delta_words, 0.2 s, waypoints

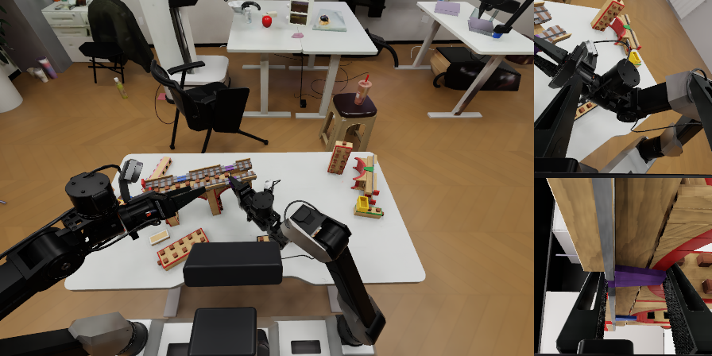R -110 638 490, -62 0 79, 2 100 2, 38. L -160 434 312, 73 19 65, 60 -63 -49, 83. Camera 804, 1 78 63, 100 -1 0

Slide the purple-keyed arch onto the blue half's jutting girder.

R tipaway 0 open 20 L left 1 near 1 tipaway 0 open 1
